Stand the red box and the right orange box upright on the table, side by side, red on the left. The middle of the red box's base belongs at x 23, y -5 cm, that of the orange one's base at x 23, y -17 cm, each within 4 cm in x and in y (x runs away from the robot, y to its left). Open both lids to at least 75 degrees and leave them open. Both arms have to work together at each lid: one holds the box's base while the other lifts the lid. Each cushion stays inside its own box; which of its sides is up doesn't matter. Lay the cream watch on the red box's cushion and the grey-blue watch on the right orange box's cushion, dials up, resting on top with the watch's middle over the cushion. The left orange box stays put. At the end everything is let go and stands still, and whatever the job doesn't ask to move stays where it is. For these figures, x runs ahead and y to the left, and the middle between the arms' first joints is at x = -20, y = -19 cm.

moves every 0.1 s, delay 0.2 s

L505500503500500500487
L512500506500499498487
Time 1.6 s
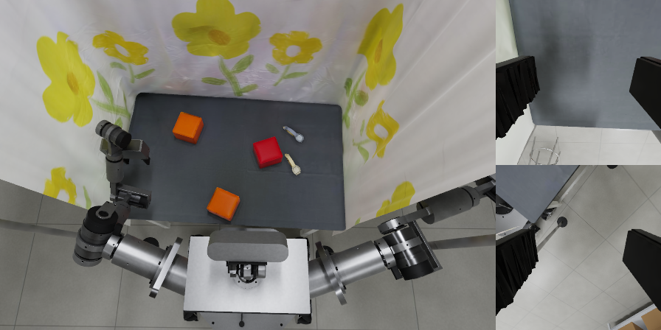C573 R630732324499600500576501566072e668713307 L391792344500600499600500497072e384775307

L514500507500499498495
L515500507
L514500507501499498500
L514500507e502498503
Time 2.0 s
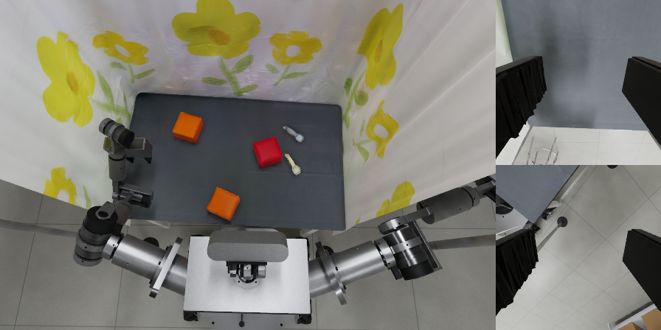C573 R630732324499600499576501566072e668713307 L395792346501600499600499497060e386774308

L515500507500499499500e501497504
L513500506500499499500
L513500506
L514500506500499498500
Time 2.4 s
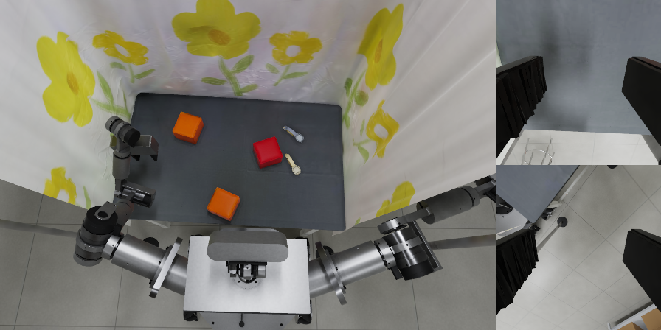C573 R630732324499600499576501566072e668713307 L400792348502600500600498499060e389774310

L515500507
L514500507500499498500
L514500507e501497504
L515500507500499498500e500497504
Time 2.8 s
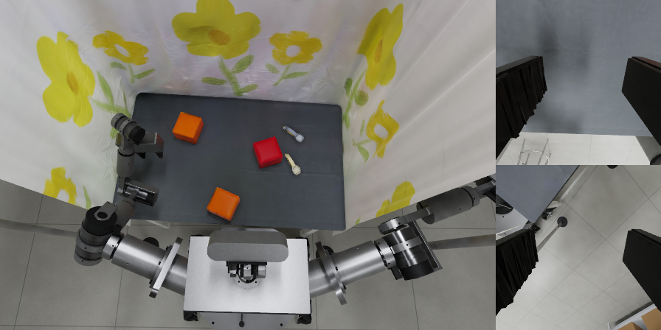C573 R630732324499600499576501566072e668713307 L405792351504600499600496500060e391773312

L513500506
L513500506500499498500
L514500507
L514500507501499499500
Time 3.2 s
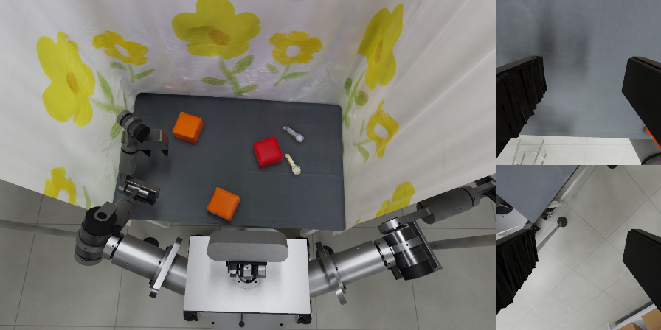C573 R630732324499600499576501566072e668713307 L411792353505600500600495502060e393772313

L514500506501499498500
L514500506
L515500507500499499500
L515500507500498498500e502496505
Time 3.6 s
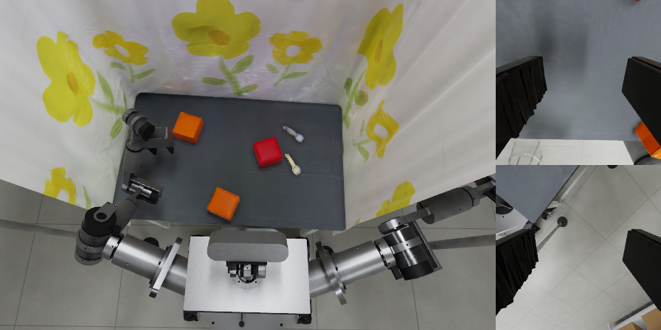C573 R630732324499600499576501566072e668713307 L416792355508600500600492503060e396771314

L515500507e501496505
L512500506
L513500506500499499500
L514499506
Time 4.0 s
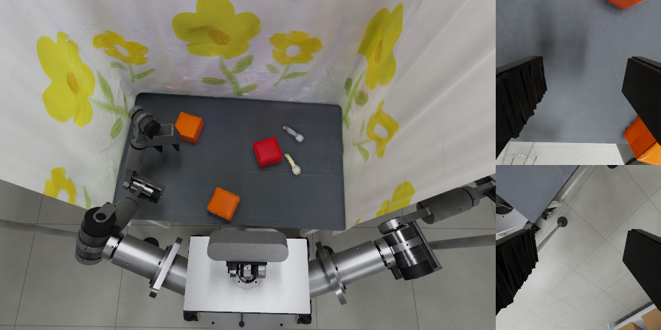C573 R630732324499600499576501566072e668713307 L421792358509600501599491505060e397770316

L515499506500499498500
L515500507
L514500506500499498500
L515500506
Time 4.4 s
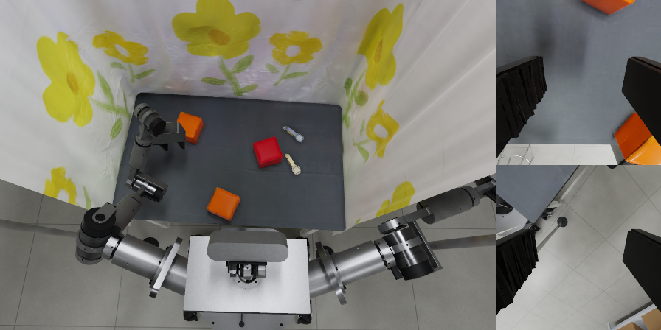C573 R630732324499600499576501566072e668713307 L428792360511599500599489506060e401769317

L515500507500499498500
L513499506e502497503
L514500505501499498500e501497503
L515500505
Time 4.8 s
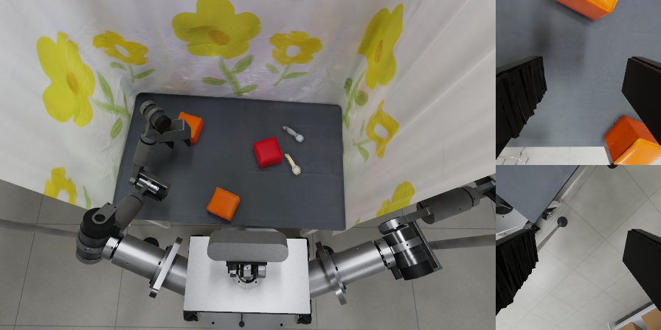C573 R630732324499600499576501566072e668713307 L433792363512599500599488508060e403768318

L514500506500499499500
L515500506500499498500
L514500506
L515500506500499499500
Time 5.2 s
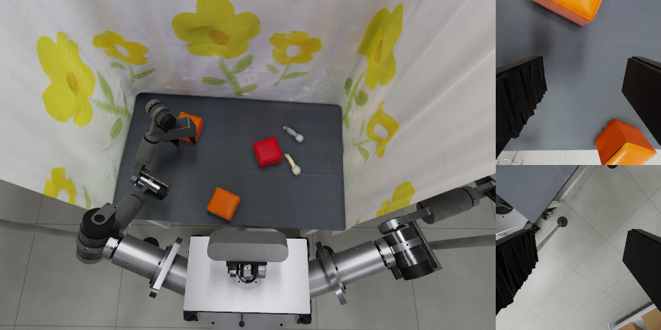C573 R630732324499600499576501566072e668713307 L438792365514599501599486509060e405767319

L515500506500498498500
L513500505
L514500505e500496504
L515500505500499498500e500496504
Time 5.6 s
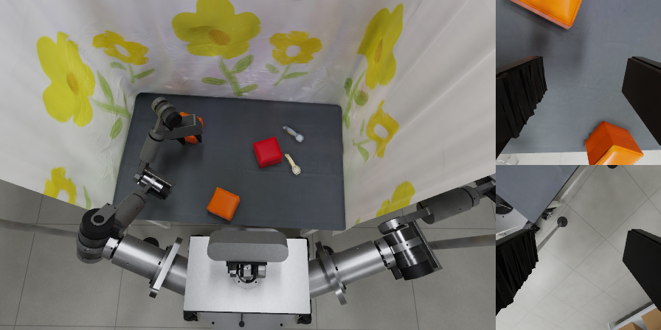C573 R630732324499600499576501566072e668713307 L444792367516599501598484511060e407765320

L514501505
L515501505500499498500
L515500505
L515500505501499499500
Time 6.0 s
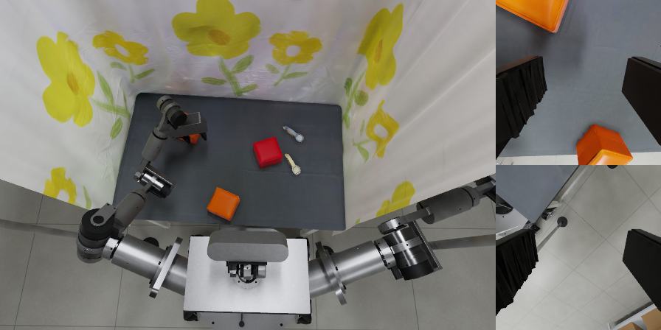C573 R630732324499600499576501566072e668713307 L449793369517598502598483512060e408764321

L515500505501499498500
L514500505e499495505
L514501505500499499500e499494505
L513501504500498499500
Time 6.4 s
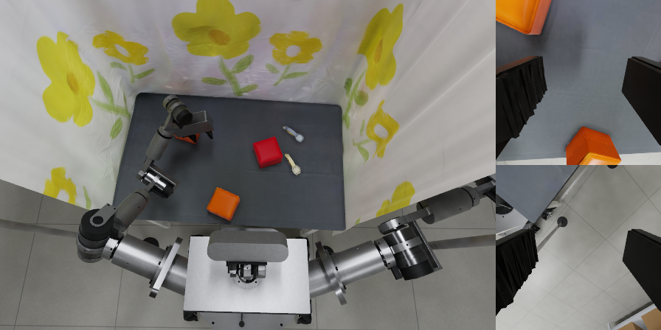C573 R630732324499600499576501566072e668713307 L455793371519598503597480513060e411763322

L515501504
L515500505500499498500
L515500505
L515501504500499498500
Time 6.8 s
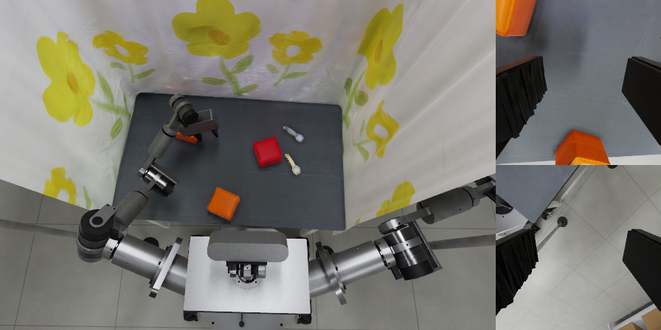C573 R630732324499600499576501566072e668713307 L460794372520598503597479516060e412761323

L516500504e500494505
L514500504500499498500e498493506
L513501504
L514501504500499499500
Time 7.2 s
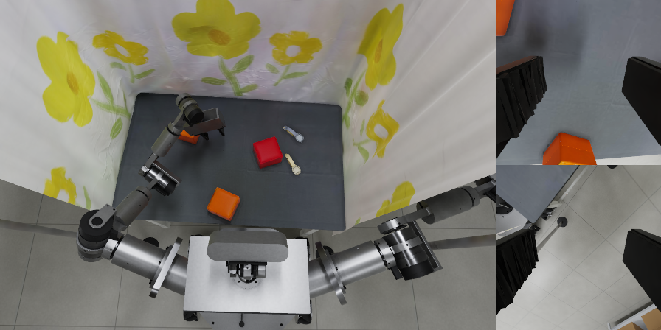C573 R630732324499600499576501566072e668713307 L466794374523597503596477517060e414759324

L515500504
L516500504501499498500
L516501504e501495503
L515502504500499498500e500493505
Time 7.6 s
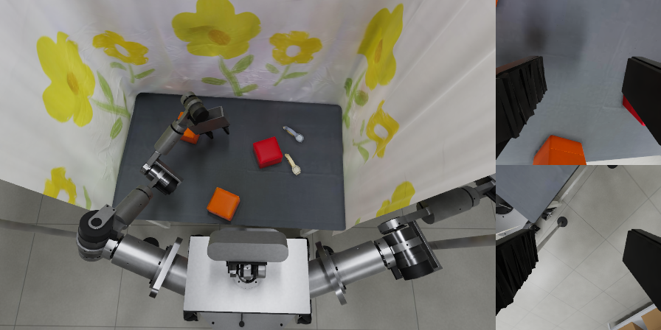C573 R630732324499600499576501566072e668713307 L472795375524597504595476519060e416758326

L514501504
L514500504500499499500
L514500503500499498500
L515501503
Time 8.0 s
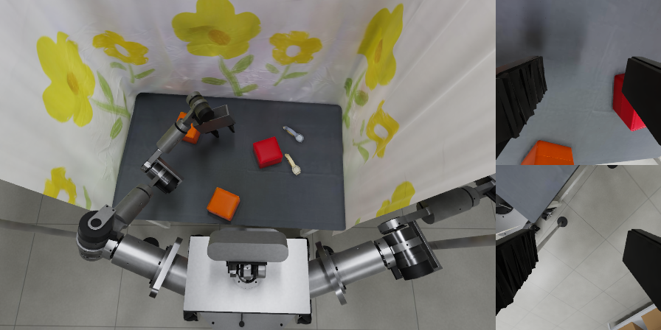C573 R630732324499600499576501566072e668713307 L477796377525597505594474520060e417756327

L516502503500499498500
L516501503e501493504
L515501503500498499500e500492505
L515501504501498499500
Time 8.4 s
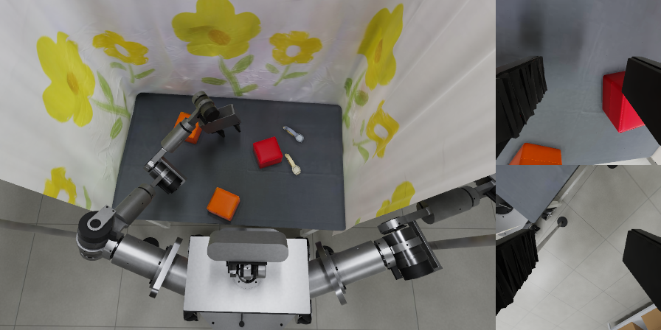C573 R630732324499600499576501566072e668713307 L483796378528596505594472521060e420754327

L515501503501499498500
L514501502
L515501503500499498500
L515501503e503492504
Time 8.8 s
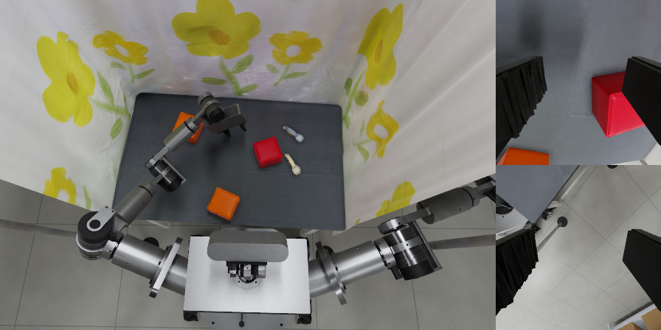C573 R630732324499600499576501566072e668713307 L489797379529595506593470523060e421752328

L515501503500499499500e503491505
L515501503
L515501503500499498500
L516500503
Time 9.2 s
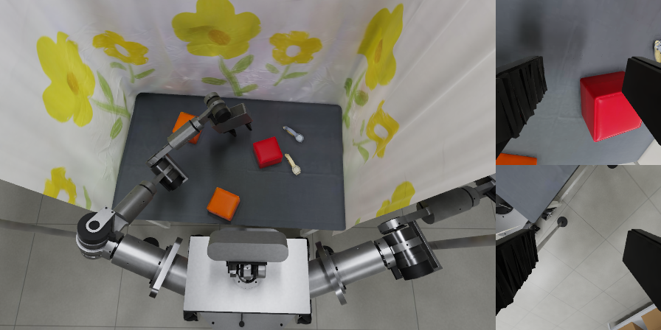C573 R630732324499600499576501566072e668713307 L494798381530595507592469525060e423749329

L515501503500499498500
L515501502
L513501502500499499500e503491504
L512500502e501491504
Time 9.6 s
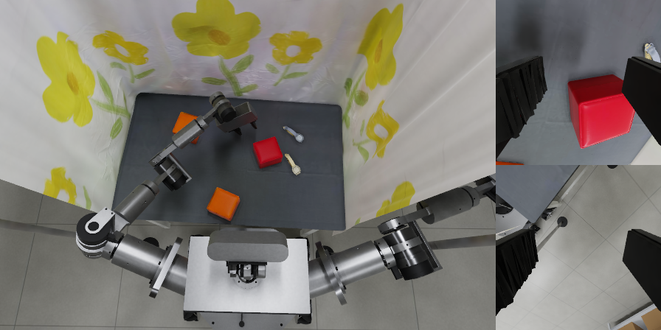C573 R630732324499600499576501566072e668713307 L500799382532594507591467526060e426747329

L510500502501500499500
L510500502
L510500502
L509500501500499499500
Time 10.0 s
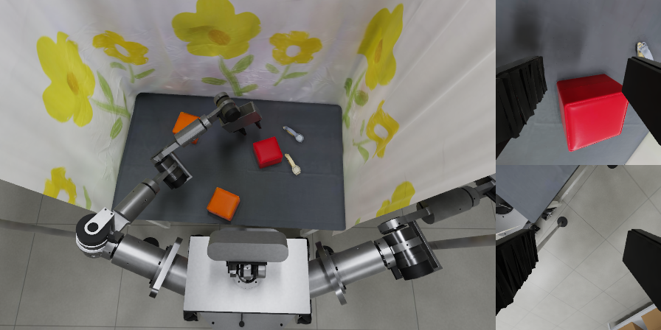C573 R630732324499600499576501566072e668713307 L504800383534594508590465527060e428744330

L508499501
L507500501e500493504
L507499501e499492504
L506500501501500499500
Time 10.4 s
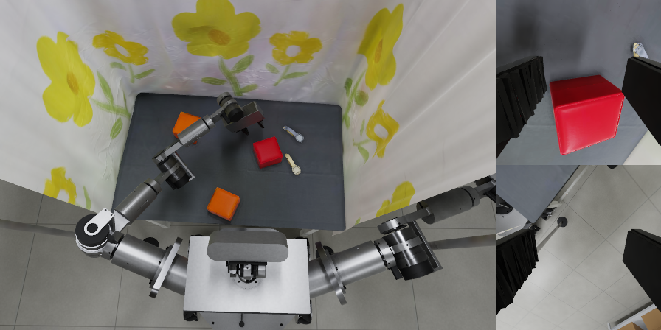C573 R630732324499600499576501566072e668713307 L507800383534594508589465528060e430743330

L506499502
L505500501
L506499501
L505499501
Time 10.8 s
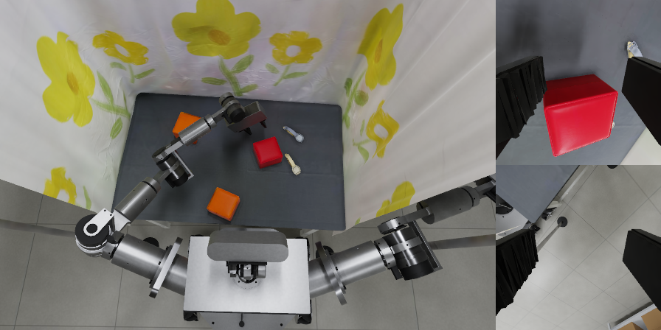C573 R630732324499600499576501566072e668713307 L509800384535593508589464529060e430741331

L505499500e499494503
L504500500500499499500e498494504
L503500502
L504499501
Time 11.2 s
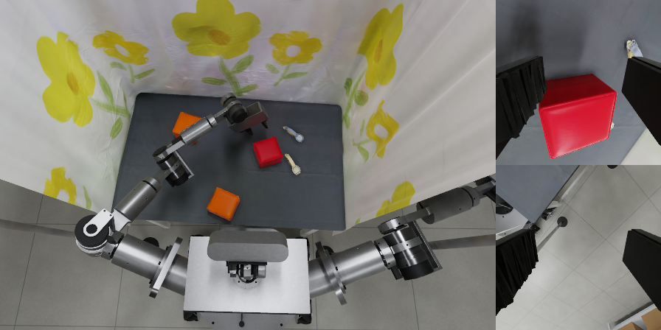C573 R630732324499600499576501566072e668713307 L511801383535593508589464529060e431740331

L504499500
L504499500
L504499500
L505499501
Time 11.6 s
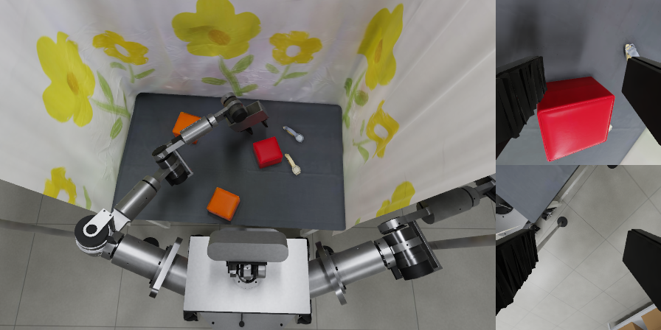C573 R630732324499600499576501566072e668713307 L511801384535593509588464530060e431739331

L505499501
L504499500e498494503
L504499500e497494504
L503499501
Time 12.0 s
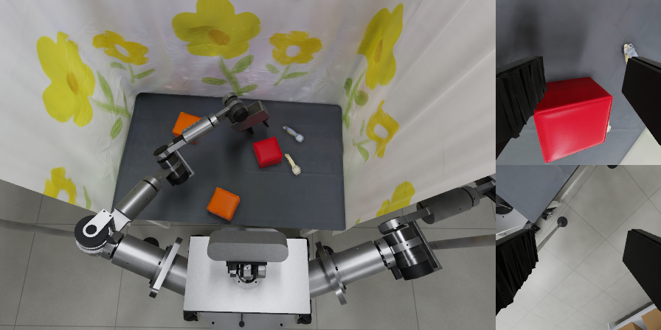C573 R630732324499600499576501566072e668713307 L512801384536593509588464530060e432738331

L502499501
L502499500
L502499500
L502498500
